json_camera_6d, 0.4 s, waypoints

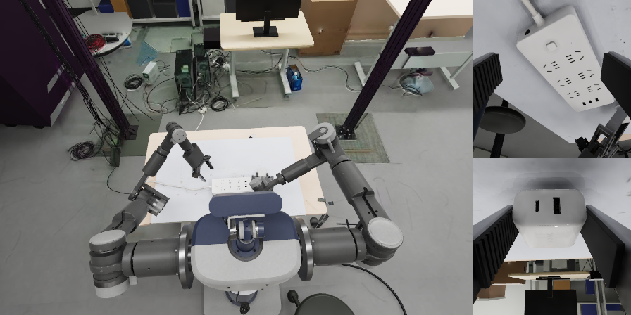R 140 97 1368, 5 -22 97, -100 -6 4, 48. L -146 90 1280, 38 65 66, 44 -75 48, 73. Camera 1236, -1 -54 -84
{"right": {"position": [0.140, 0.097, 1.368], "rotation": [-0.052, 0.973, 0.223, -0.997, -0.062, 0.037], "gripper": 0.048}, "left": {"position": [-0.146, 0.090, 1.280], "rotation": [-0.811, -0.110, 0.574, 0.444, -0.754, 0.484], "gripper": 0.073}}

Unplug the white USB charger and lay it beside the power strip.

{"right": {"position": [0.140, 0.100, 1.371], "rotation": [-0.059, 0.972, 0.226, -0.997, -0.069, 0.037], "gripper": 0.004}, "left": {"position": [-0.146, 0.090, 1.280], "rotation": [-0.812, -0.108, 0.573, 0.443, -0.754, 0.485], "gripper": 0.075}}
